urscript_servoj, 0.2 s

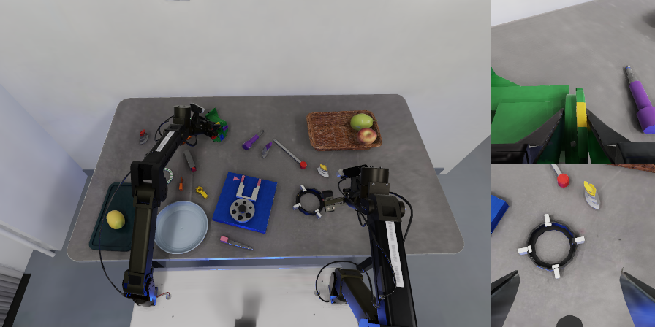R joints -7 54 61 -61 -9 -14, 247 -306 216, 56 9 -83, 17 -99 0, 84. L joints -9 147 127 -17 33 10, 637 103 88, 55 -65 -53, -65 -72 22, 16. Camera -121 -34 986, 53 2 -85, -1 -100 -3
servoj([-0.1239, 0.9485, 1.0615, -1.0584, -0.1592, -0.2488]) # right
rq_move(3) # right
servoj([-0.1489, 2.5682, 2.2211, -0.2998, 0.5797, 0.1771]) # left
rq_move(207) # left

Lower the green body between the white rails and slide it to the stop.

rq_move(0) # right
servoj([-0.1517, 2.5372, 2.2608, -0.3305, 0.5800, 0.1862]) # left
rq_move(255) # left
